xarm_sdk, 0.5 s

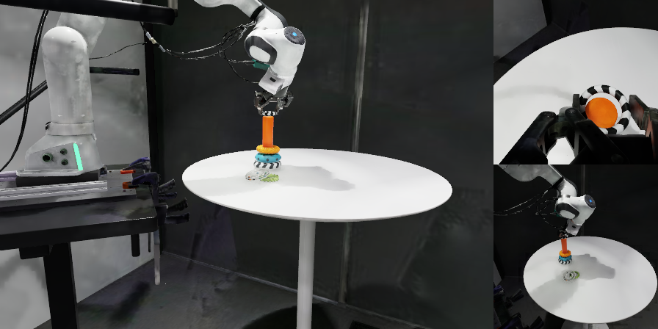R 648 119 212, 5 70 -71, 100 -8 -1, 59. Camera 119 -1203 345, 31 92 -23, 95 -32 0
arm.set_servo_cartesian([648.1, 119.2, 212.1, -178.8, -44.6, 84.5])
arm.set_gripper_position(572)

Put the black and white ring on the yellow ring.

arm.set_servo_cartesian([649.1, 118.5, 155.7, -180.9, -44.7, 85.7])
arm.set_gripper_position(192)
